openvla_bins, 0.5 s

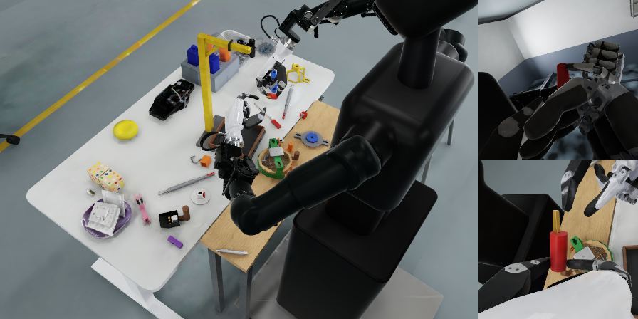R 112 -201 1278, 12 99 2, -84 9 54, 16, tips -15 125 191, -16 170 200, -26 128 150, -48 134 143, -69 139 137. L 68 -173 1242, 85 -49 21, -53 -82 23, 33, tips 57 128 192, 60 184 201, 60 135 146, 80 139 136, 101 145 128. Camera 1143, 0 -62 -78

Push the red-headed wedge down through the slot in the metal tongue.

128 128 128 128 128 128 0 128 128 128 128 128 128 128 128 128 128 128 128 128 128 128 133 121 134 126 120 140 97 128 128 128 128 128 128 128 128 128 128 128 128 128 128 128
